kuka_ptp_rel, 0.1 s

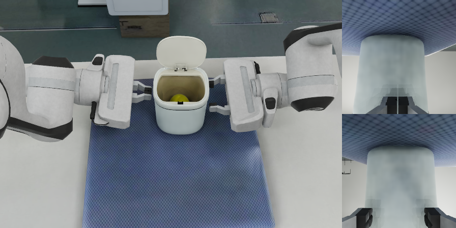R joints -18 54 15 -97 73 99 78, 608 -100 145, -2 100 -7, -100 -2 1, 58. L joints 14 53 -16 -96 -74 104 10, 617 59 147, -3 -99 -14, 100 -3 -2, 1. Camera 59 10 874, 56 -1 -83, -2 -100 0

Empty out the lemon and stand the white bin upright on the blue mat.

R: PTP_REL {A1 0.55, A2 -0.03, A3 0.23, A4 -0.16, A5 0.43, A6 0.44, A7 -0.09}
R: GRIP(58.1)
L: PTP_REL {A1 -0.52, A2 0.00, A3 -0.30, A4 -0.11, A5 -0.46, A6 0.57, A7 0.07}
L: GRIP(0.1)
